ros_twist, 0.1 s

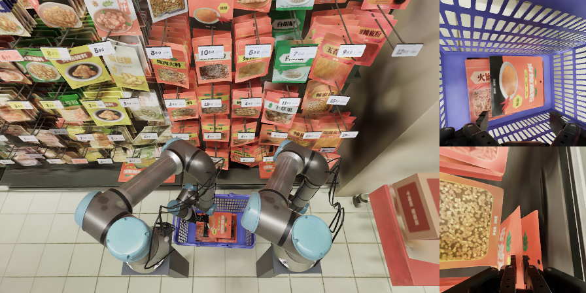R 553 -350 249, 88 -24 -40, -41 0 -91, 11. L 260 125 207, -5 -44 -90, -10 -89 45, 88. Camera -143 -10 1857, 50 1 -87, -1 -100 -2

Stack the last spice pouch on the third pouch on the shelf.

right_twist: {linear: {x: 0.000, y: 0.000, z: 0.000}, angular: {x: 0.00, y: 0.00, z: 0.00}}
right_gripper: {position: 0.048}
left_twist: {linear: {x: 0.000, y: 0.000, z: 0.000}, angular: {x: 0.00, y: 0.00, z: 0.00}}
left_gripper: {position: 0.087}
